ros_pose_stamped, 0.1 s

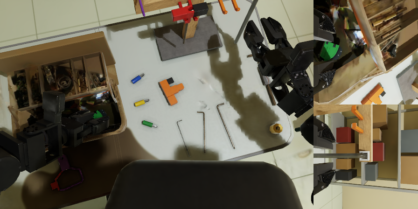R 467 -349 170, 98 -1 -17, -1 -100 1, 26. L 335 176 28, 36 -50 -79, -50 -81 29, 37. Camera 156 24 780, 23 -5 -97, -23 -97 0
right_pose: {position: {x: 0.4673, y: -0.3485, z: 0.1701}, orientation: {x: 0.766, y: -0.003, z: 0.643, w: 0.006}}
right_gripper: {position: 0.0261}
left_pose: {position: {x: 0.3348, y: 0.1761, z: 0.0279}, orientation: {x: 0.920, y: -0.217, z: 0.244, w: 0.214}}
left_gripper: {position: 0.0370}

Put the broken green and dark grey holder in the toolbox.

right_pose: {position: {x: 0.4673, y: -0.3484, z: 0.1703}, orientation: {x: 0.766, y: -0.002, z: 0.643, w: 0.006}}
right_gripper: {position: 0.0260}
left_pose: {position: {x: 0.3355, y: 0.1758, z: 0.0277}, orientation: {x: 0.921, y: -0.214, z: 0.246, w: 0.212}}
left_gripper: {position: 0.0479}
